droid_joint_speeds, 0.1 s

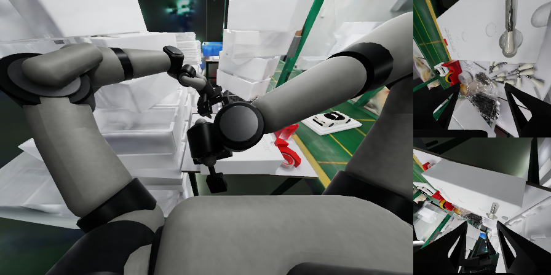R joints 40 169 126 -140 24 12 -99, 305 26 181, 55 -34 -76, 0 91 -41, 57. L joints 46 159 80 -89 20 -62 -36, 490 8 204, -1 -52 -86, 15 85 -51, 89. Torso joints 500. Base. Camera 65 61 484, 70 1 -71, 0 -100 -1

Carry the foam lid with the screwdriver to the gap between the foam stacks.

[-0.17, 0.00, 0.15, 0.07, 0.25, -0.08, 0.00, 0.35, -0.21, 0.15, -0.18, 0.13, 0.14, -0.16, 0.11, 0.01, -0.093, 0.000, 0.000, 0.00]
